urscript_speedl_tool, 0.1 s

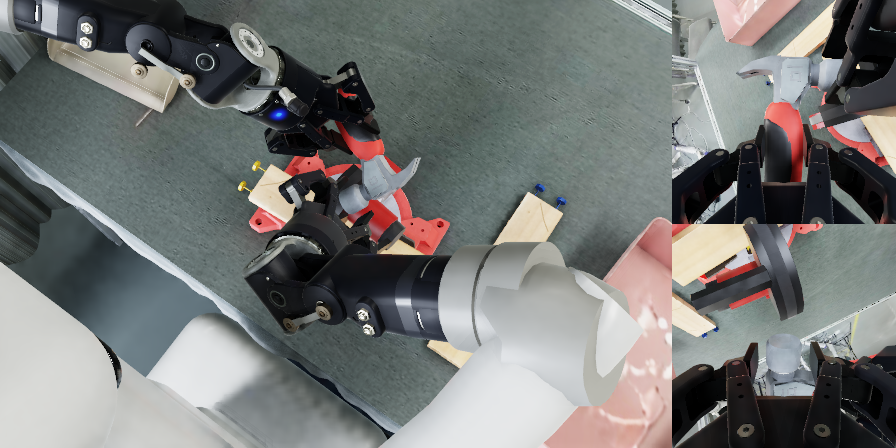R 18 829 280, 34 69 64, -58 -38 72, 48. L 26 800 351, 63 77 -3, -73 59 -35, 37. Camera 1102, 0 96 29, 100 0 0

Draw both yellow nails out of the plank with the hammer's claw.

speedl(in_tool([0.004, 0.001, -0.099, 0.00, 0.00, 0.00]), a=5) # right
rq_move(115) # right
speedl(in_tool([0.000, 0.000, 0.000, 0.00, 0.00, 0.00]), a=5) # left
rq_move(255) # left
